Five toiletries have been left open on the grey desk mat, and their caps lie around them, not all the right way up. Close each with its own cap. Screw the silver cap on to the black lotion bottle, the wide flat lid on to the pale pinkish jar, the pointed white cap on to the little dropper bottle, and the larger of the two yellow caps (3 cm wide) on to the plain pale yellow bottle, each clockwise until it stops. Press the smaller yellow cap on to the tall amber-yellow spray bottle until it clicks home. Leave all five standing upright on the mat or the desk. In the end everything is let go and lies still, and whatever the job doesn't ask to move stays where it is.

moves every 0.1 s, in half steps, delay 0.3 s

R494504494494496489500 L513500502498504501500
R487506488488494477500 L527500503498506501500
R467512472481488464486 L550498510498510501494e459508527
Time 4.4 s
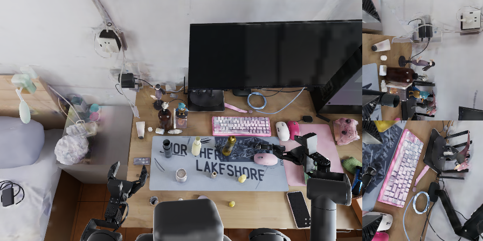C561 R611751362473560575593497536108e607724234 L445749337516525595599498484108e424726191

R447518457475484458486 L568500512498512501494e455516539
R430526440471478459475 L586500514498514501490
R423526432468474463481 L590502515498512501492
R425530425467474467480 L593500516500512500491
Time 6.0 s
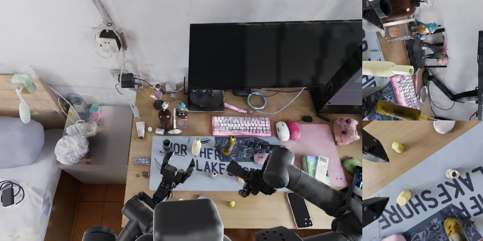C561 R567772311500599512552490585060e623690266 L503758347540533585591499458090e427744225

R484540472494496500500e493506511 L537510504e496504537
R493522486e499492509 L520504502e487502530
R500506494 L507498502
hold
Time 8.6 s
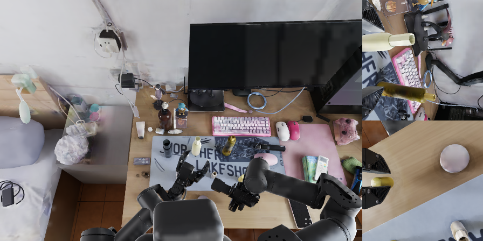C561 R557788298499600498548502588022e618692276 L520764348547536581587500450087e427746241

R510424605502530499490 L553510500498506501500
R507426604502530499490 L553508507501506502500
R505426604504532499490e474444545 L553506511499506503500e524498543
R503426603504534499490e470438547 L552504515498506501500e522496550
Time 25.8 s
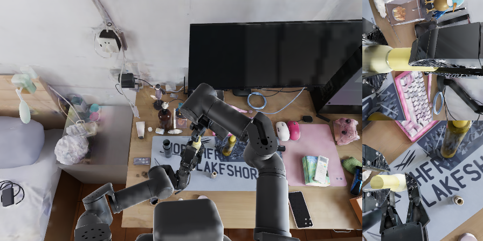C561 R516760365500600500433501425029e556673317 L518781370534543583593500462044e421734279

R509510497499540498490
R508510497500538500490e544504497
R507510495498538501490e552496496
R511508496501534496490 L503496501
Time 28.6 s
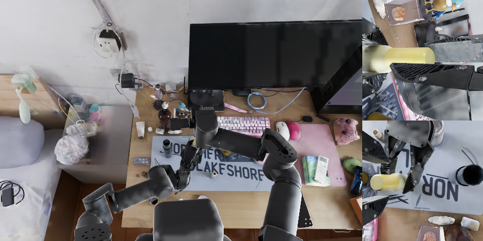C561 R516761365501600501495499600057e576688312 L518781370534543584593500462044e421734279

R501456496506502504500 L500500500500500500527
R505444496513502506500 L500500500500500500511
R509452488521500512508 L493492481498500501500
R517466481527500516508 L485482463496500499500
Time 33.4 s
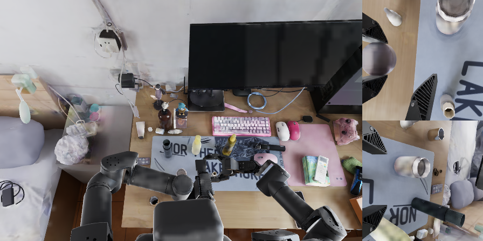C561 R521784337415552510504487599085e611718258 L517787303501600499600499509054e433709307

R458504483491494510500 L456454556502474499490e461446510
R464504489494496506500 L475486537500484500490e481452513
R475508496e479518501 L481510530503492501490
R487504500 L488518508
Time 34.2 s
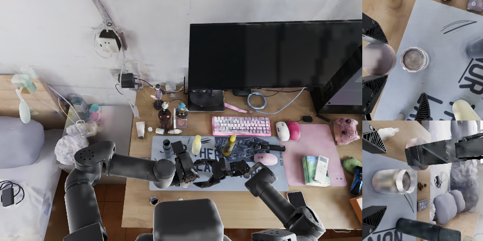C561 R508787331408539497497500600086e601727260 L501775318500600500594499534054e418696309

R480512497
R459520493
R444522492
R444522497
R453518500
R462514501
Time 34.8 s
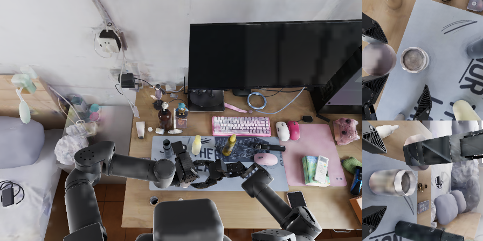C561 R503790330408540497497500600086e599729261 L501776318500600500594500534054e418696309

R477510502501500502460
R485504501501500502460
R494502502500500500460
R496500501502500499477
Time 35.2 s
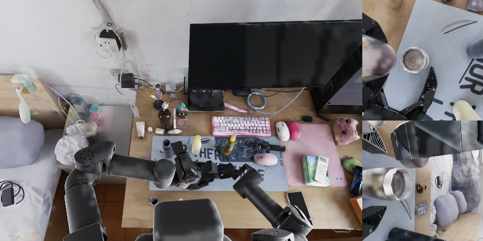C561 R495793329408540497497500600083e593732262 L501776318500600500594500534054e418696309

R498500501502500499485
R498500501500500500485
R498500501500500500485
hold
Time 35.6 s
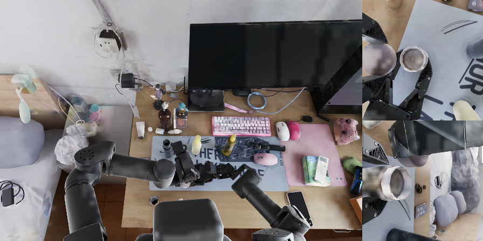C561 R494794329408539497497500600053e592733263 L501776318500600500594500534054e418696309

R498500501500500500505 L494500513
L490502527
L484506546
L482510557e492482503
L483510548e495482504
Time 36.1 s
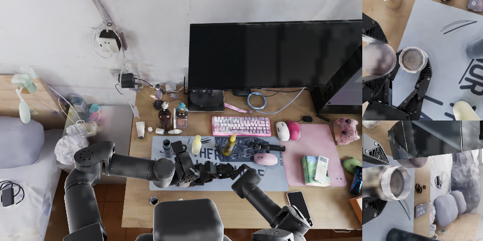C561 R494794329408539497496500600053e592733263 L500776319500600499594500533054e418696309

L486510537
L493512517
L498510507
L500512500
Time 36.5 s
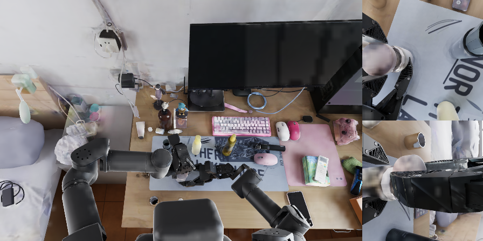C561 R493794329408539497496500600054e592733263 L497779328501600499594500534054e417694309

L500516500
L502514499
L502512499
L502506499
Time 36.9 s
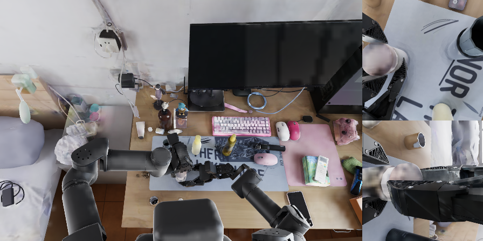C561 R493794329408539497496500600054e592733263 L497781330501600500594500534054e417694309

hold
hold
hold
L499504503501518502490
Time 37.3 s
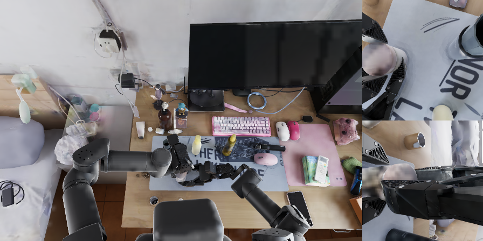C561 R493794329408539497496500600054e592733263 L497783330500600500594500534054e417695309

L496508506501536502490
L496504508501556502490
L496500508501570502490
L498496507501576502490
L500496506500574500490
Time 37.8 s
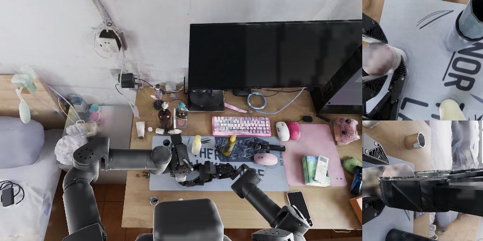C561 R493794329408539497496500600054e592733263 L497784330500600499599500515054e418693310

L499496504500574500490e539486514
L501496504501574502490e542492511
L505496502500574500490
L507494502499572498490
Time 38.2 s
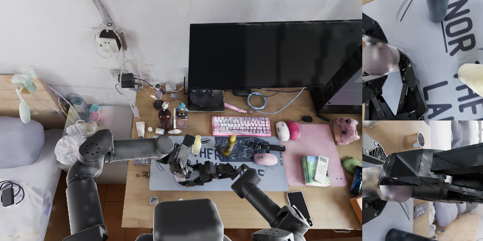C561 R493793329408539497496500600054e592733263 L496784330500600499592500460054e424687313

L509492501499566498490
L510492499501564497490
L509494495499560498490
L506496492500556500490
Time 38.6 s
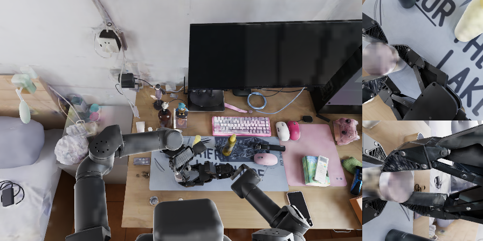C561 R493794329408539497496500600054e592733263 L496785330499600499558500418054e432686315

L502498493500556500490
L497500492498558501490e503448508
L497500492498550501490e505438509
L495500498501544502490
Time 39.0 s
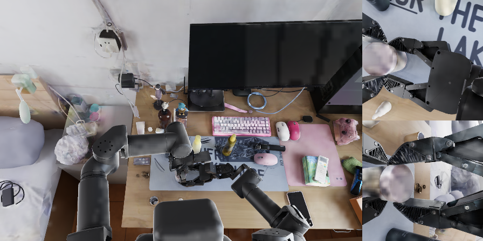C561 R493794329408539497497500600054e592733263 L496785330499600500518500402054e436684316

L495500498501540502490
L494502496501540502490
L492502496501548502490
L492500494499558503490e489472500
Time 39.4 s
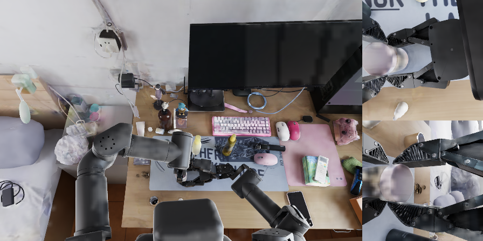C561 R493794329408539497496500600054e592733263 L496785330499600499484499401054e436675317

L490502497499568503490e484476497
L494502496498574501490
L494502496498578501490
L495502498498578501490e486488496
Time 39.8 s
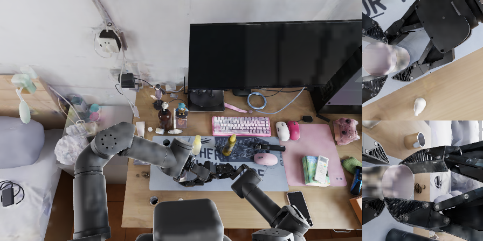C561 R493794329408539497497500600054e592733263 L496784330498600500448499415054e436668317

R501498502500500500490 L495502498499578503490e480506498
L497502497496576501490
L500502494496576499490
L502500493498576501490e501514502
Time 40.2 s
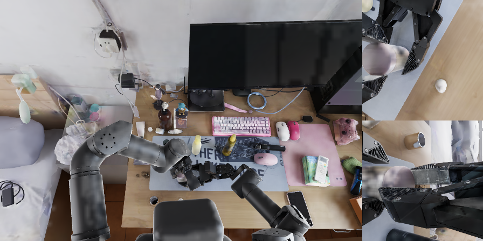C561 R493794329408539497497500600056e592733263 L496784331499600501410500457054e434663316

L501500491498552501528e490526501
L507502489497526497528
R500498500501500502504 L506500494499512498522
L504498501500502500509
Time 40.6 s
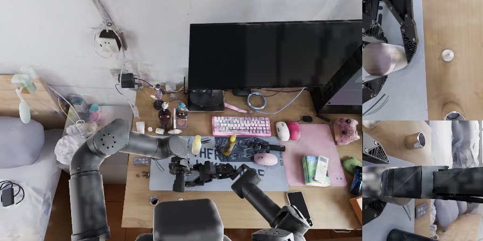C561 R493794329408540497497501600055e592733263 L496784331499600501400499510056e434664316

R500502500500500500490 L504496501e496506499
L503496501e494506500
R499500498500500500504
hold
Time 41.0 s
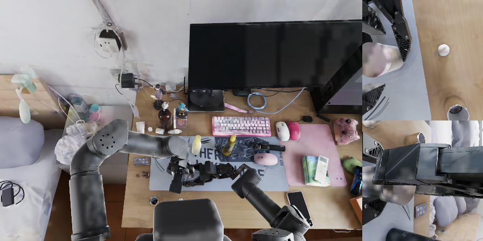C561 R494794329408539497496500600055e592733263 L496785329499600500402499517081e433666316

R499500498498500501490
hold
R500502500500502500504
hold
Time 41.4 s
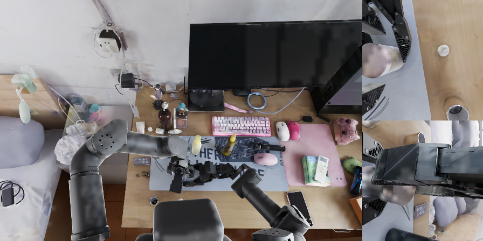C561 R493794329408539497496499600055e592733263 L496785329499600500402499517081e433667316

R499502498498500501490
hold
R499502498499500498504
hold
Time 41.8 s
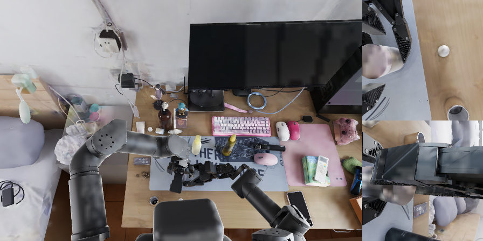C561 R493793329408539497496499600055e592733263 L497785329499600500402499517081e432667316

R498500501500500500490
hold
R500502500498500501504
hold
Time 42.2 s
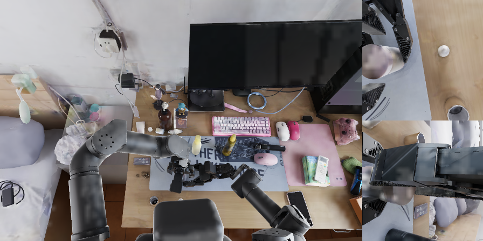C561 R493793329408540497496500600055e592733263 L497785330499600500402499517081e432667316

R497500499500500500490
hold
R499500496500500500504
hold
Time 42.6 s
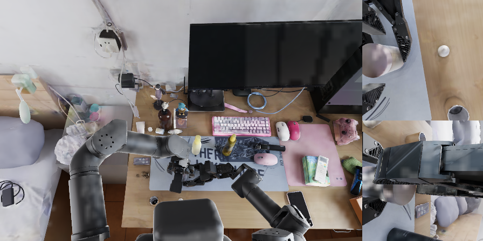C561 R494794330408540497496500600055e592733263 L497785330499600500402499517081e432667316

R499502498498500501490
hold
R499502498498502501504
hold
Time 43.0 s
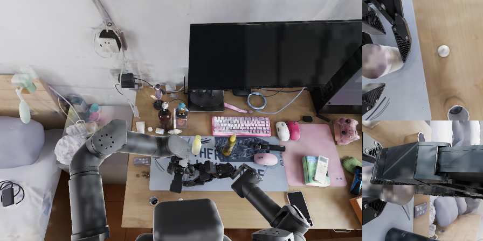C561 R494793330408540497496499600055e592733263 L497785330499600500402499517081e432667316

R497500499500500500490
hold
R499502498498500501504
R499504498498500501490 L503498501
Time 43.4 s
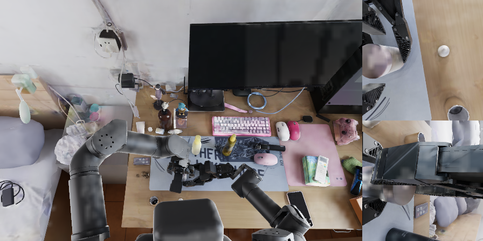C561 R493794329408540497496500600055e592733263 L497785330499600500402499517081e432667316

R499506498500500500483 L503498503501502497500
R497504499500500500484 Le485518499
R497504499500500500484 Le482524498
R497502499498500501534 L504482492501498497500
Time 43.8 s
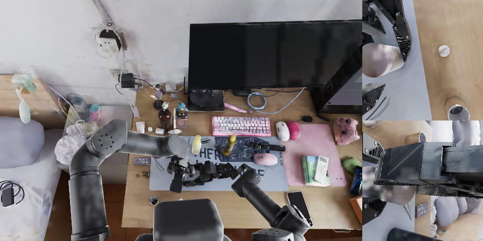C561 R494794330408540497496500600055e592733263 L497784330500600500402500518081e432667316

R497502499498500501534 L502460495505496496500
R499502498500500500528 L494440500513486483500
R499502496500500500511 L487432500518478472500e386486466
R520494497 L476432494512476462500e362500445
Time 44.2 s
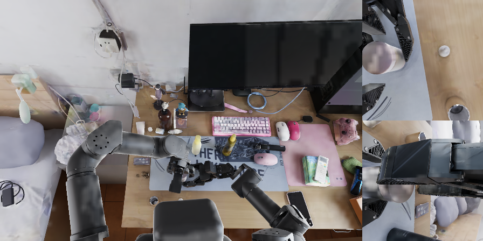C561 R494794330408540497496500600068e592733263 L497782330501600502402500518081e427669315

R540488499 L478434487502476453500
R561468498498500494500 L471442489490476453495
R569452492499500492500 L471448491481478452495
R525432474500496483491 L473458495469482456495
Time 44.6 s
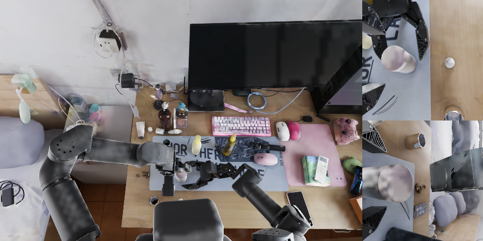C561 R496793330408539497496499600087e594732263 L494769330522597512402522503081e406666307

R477426453500494477491 L473464495461486461500
R433438430503490480490 L475470500453488470500
R423468419502492480494 L475476500449492476500
R418500412500492481495 L477480502445496483500e524534525
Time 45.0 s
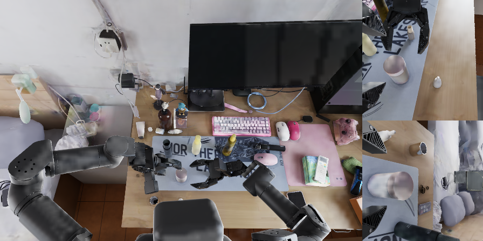C561 R504782327413548496495500600084e605724260 L489759327552585500416551484076e387669294

R416512413503492484500e462538501 L477486500444498490500e536542536
R421524426500494487500e453544500 L485490499450500497500
R426528435497496492500 L487494498454504502500
R447530459 L490498495465504504500
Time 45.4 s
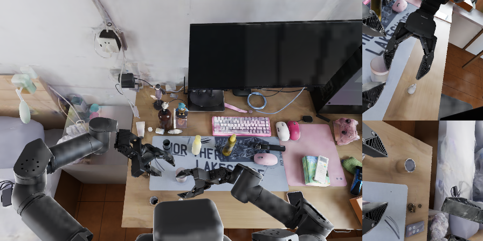C561 R489778313421561493491499600075e605723261 L484752325565570472426553459076e389673295

R459526474 L491504499477502506500
R482520491 L495502498488502502500
R494510496 L501504497
R500504500 L501504497
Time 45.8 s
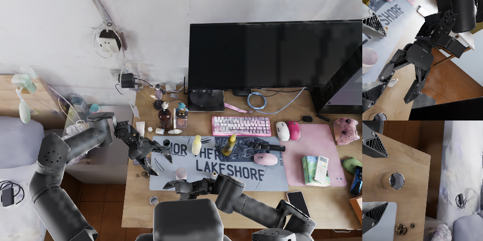C561 R476782302424565491488500599075e597730262 L481750325565559452425538446076e396678302

hold
R502504499
R502504499
R501504497
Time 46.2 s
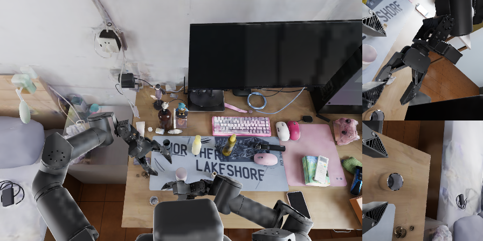C561 R475784302425565491488500599075e595731262 L481750324564558449424536446076e398679302

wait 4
R484518497501502497500 L500500500499498503500
R468536494501502496500
R459538487
R461536491
R466530493
R470524494
R482516498500500500460
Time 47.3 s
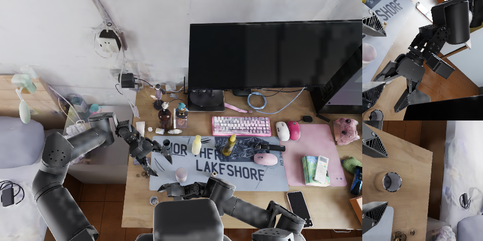C561 R469790301426567492489500599074e590734262 L481750324564558449424535445076e398679303

R489508498500500500460
R494504500500500500460
R497502499500498500477
R500500500500498500487
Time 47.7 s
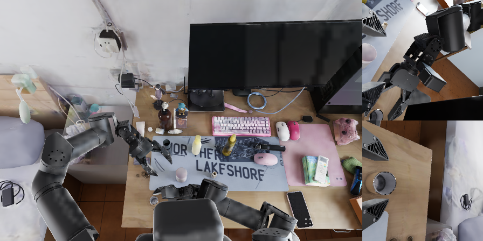C561 R464795300426567492489500599056e585737263 L481750324564558449424535445076e398679303

R500500500500500500487
R500478500503498501487 L500500500498500501500
R500456500504496505490 L498500501496500501500
R504436505521482518490 L496504501492502503500
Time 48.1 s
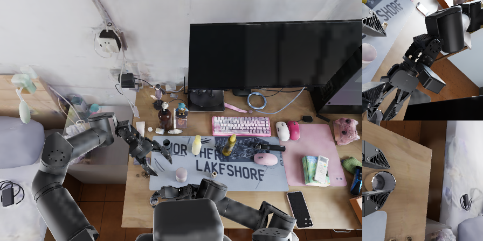C561 R464795300426567492489500599038e585737263 L481750324564558449424535445076e398679303

R512430509538472529490 L498508501491502503500
R526448514554468532490 L498508501490502501500
R533462514562466537490 L496506501490504501500
R540472516565468539490 L496504501489504504500
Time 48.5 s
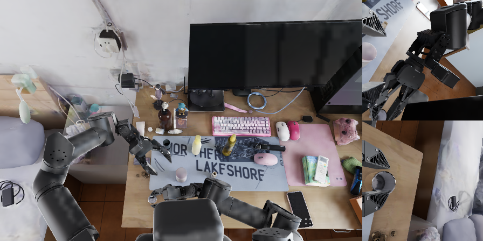C561 R463784300420560492480487597038e589734263 L481750325563557447424532444076e399680303

R541474519568472537490 L497500499489502504500
R542474521572480536490 L496496499489502504500
R538470525572484536490e494502508 L496494499489504504500
R538466523572490536490e494504500 L497494499491504503500
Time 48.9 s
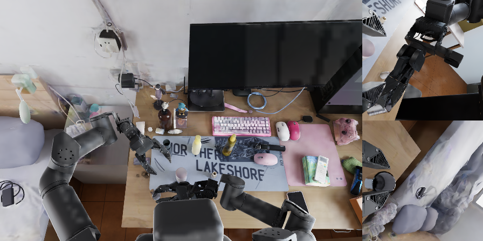C561 R468774303407537494471438573038e598729264 L480750325561553442422526443076e402682305

R537460525573496538490 L497492499491502505500
R536458519574500535490 L497490497491502505500
R535454520573504533490 L497488497491504503500
R530456513566508530490 L500490494491504503500
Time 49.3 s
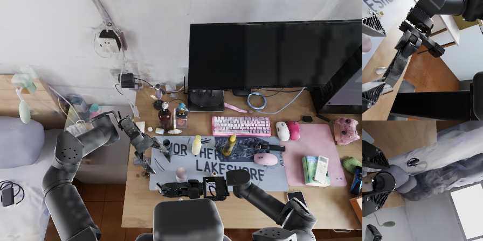C561 R476766307401512498488404524038e598728265 L479749325559550437421520442076e404683306

R527462510558510526490 L502492495493504505500
R521474505541510519490 L504496492495502504500
R515482505528508513490 L504500494
R507490502515504507490 L502502495
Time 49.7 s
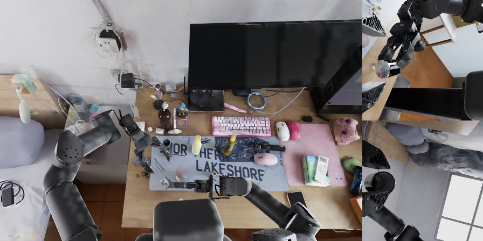C561 R483757310401488502511405472038e600728261 L478747324556548432419513442076e405683307

hold
hold
hold
hold
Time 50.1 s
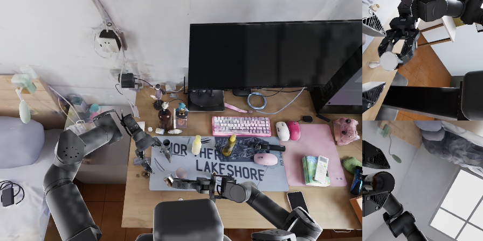C561 R486754311402479503517413455038e600729258 L479746323555547431419512443076e405682307

L507512485500502500500
L515520471
L520522465
L520522465
L518518472
L515514476
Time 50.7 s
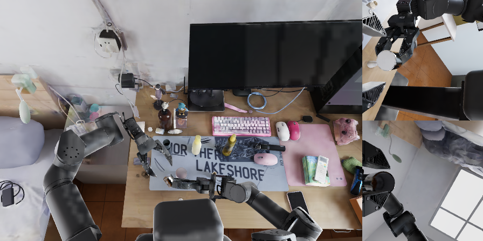C561 R486754311402479503518413455038e600729258 L481749320555548431419512443076e405682307

L509510484499502498460
L505506490499502498460
L505504496500500500460
L504500499500500500475
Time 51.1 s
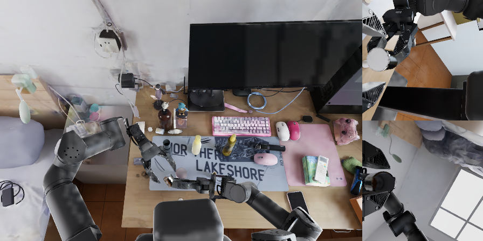C561 R486754311402479503518413455038e600729258 L484752315555547431418512443072e405682307

L501500497500502500486
L501500497500502500486
R501500502498500501537 L501500497500502500486
R500500500498500501537
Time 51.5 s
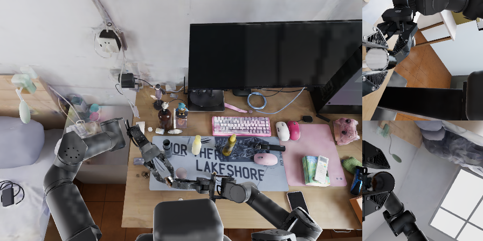C561 R486754311402479503518413455038e600729258 L485753314555547431419512443039e405683306

R500500500500500500530
R502500499500500500512
hold
hold
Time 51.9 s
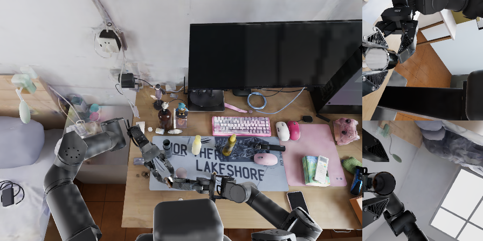C561 R485754311402479503518413455066e600729258 L485753314555547431418512444039e405683307

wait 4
R521504499495500498500 L490494514504496499490
R540510500492500496500 L480486528510490499490
R548516510469508492500 L479482543523480498490
R543518521447514487500 L484480550533474497490
